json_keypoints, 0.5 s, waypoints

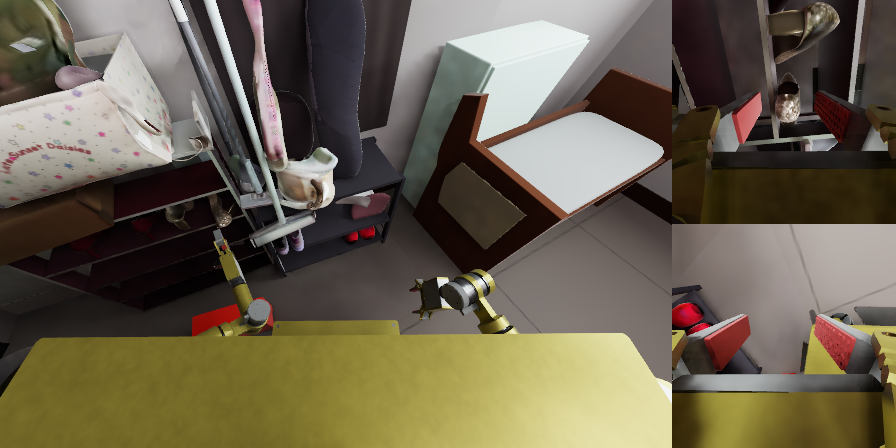R 298 -298 -288, 13 16 -98, -99 3 -13, 71. L 496 427 -138, 86 51 3, 2 -8 100, 60. Base. Camera 63 -2 596, 55 0 -83, -1 -100 0
{"right": {"points": [281.9, -317.7, -170.6, 342.8, -299.3, -281.9, 253.1, -296.8, -293.8]}, "left": {"points": [392.8, 365.9, -141.2, 496.6, 424.1, -98.3, 495.3, 430.2, -178.1]}, "base": [0.0, 0.0, 0.000]}

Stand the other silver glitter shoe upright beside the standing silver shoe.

{"right": {"points": [281.9, -317.7, -170.6, 343.4, -299.3, -281.8, 252.5, -296.8, -293.9]}, "left": {"points": [402.9, 346.4, -142.7, 505.6, 406.2, -99.4, 506.3, 409.6, -178.9]}}
